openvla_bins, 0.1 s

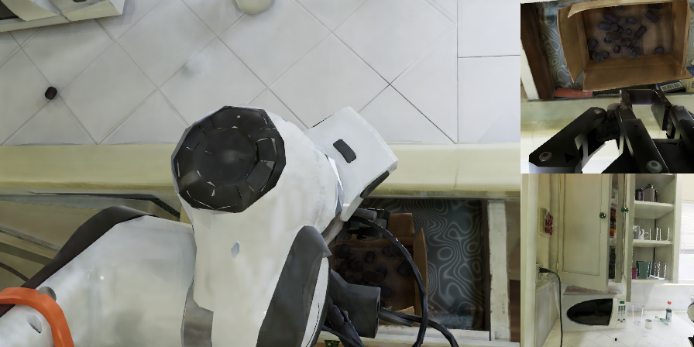R 81 59 690, 30 20 93, -94 -8 32, 27. Camera 711, -26 -30 -92

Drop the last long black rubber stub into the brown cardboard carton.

133 134 143 126 127 129 0
